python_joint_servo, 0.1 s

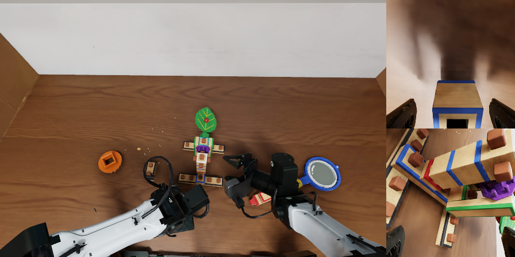R joints 11 78 19 22 -43 -92, 280 -88 94, 47 76 -44, 56 13 82, 79. L joints -58 83 42 -49 0 -68, 119 74 35, 0 1 -100, 20 -98 -1, 59. Camera 54 4 754, 49 3 -87, 3 -100 -2
right.servo_j([0.187, 1.357, 0.340, 0.378, -0.743, -1.612])
right.gripper.move(0.079)
left.servo_j([-1.009, 1.449, 0.734, -0.860, 0.004, -1.192])
left.gripper.move(0.059)

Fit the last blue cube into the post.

right.gripper.move(0.080)
left.gripper.move(0.020)
